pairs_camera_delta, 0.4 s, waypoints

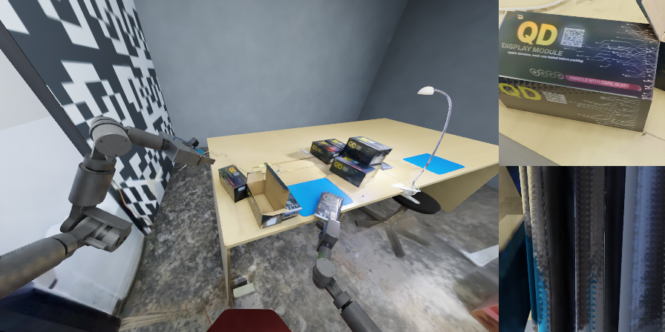R 405 250 688, 54 -47 70, 1 -83 -56, 26. L -180 -39 578, 50 16 85, 71 49 -51, 74. Base. Camera 609, 0 -83 -56

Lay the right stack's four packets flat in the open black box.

R: position x=+1 y=-20 z=-8 rotation rx=-3.6 ry=-0.3 rz=-8.5 grip=-26 | L: rotation rx=+0.0 ry=-0.1 rz=+0.0 | base forward=+0 left=+0 turn_left=+0.0
